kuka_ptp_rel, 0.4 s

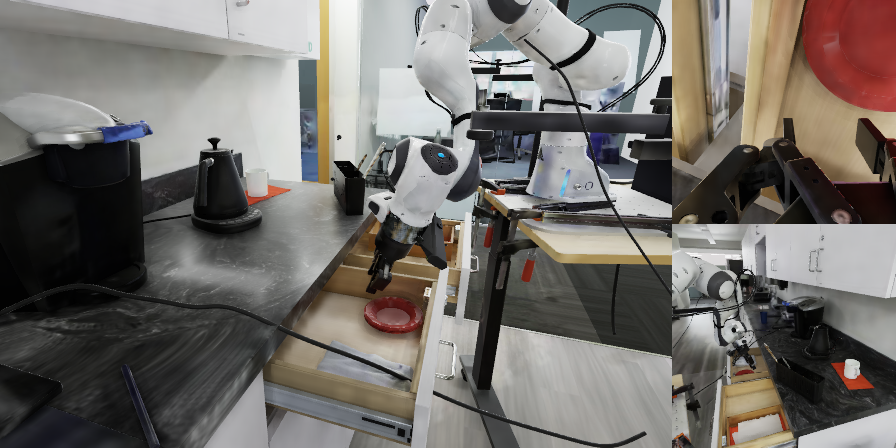R joints 15 57 25 -100 -75 130 94, 519 312 134, 30 -35 -89, 9 94 -34, 49. Camera 562 1082 553, 5 -94 -34, -100 -5 0

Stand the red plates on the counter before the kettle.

PTP_REL {A1 0.47, A2 8.29, A3 5.28, A4 14.61, A5 16.21, A6 -7.18, A7 -1.74}
GRIP(48.9)
